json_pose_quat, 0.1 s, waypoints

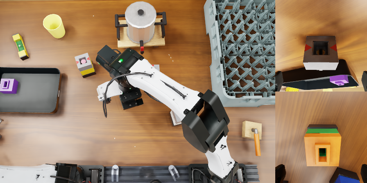R 278 62 107, -2 4 -100, 95 31 -1, 91. L 116 600 85, 44 -24 -87, 49 87 1, 92. Camera 33 24 898, 30 0 -95, -1 -100 -1
{"right": {"position": [0.278, 0.062, 0.107], "rotation": [0.018, -0.586, -0.810, -0.009], "gripper": 0.091}, "left": {"position": [0.116, 0.600, 0.085], "rotation": [0.249, 0.245, 0.935, -0.062], "gripper": 0.092}}

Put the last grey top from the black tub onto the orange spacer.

{"right": {"position": [0.279, 0.062, 0.107], "rotation": [0.016, -0.586, -0.810, -0.009]}, "left": {"position": [0.117, 0.599, 0.084], "rotation": [0.253, 0.248, 0.933, -0.064], "gripper": 0.093}}
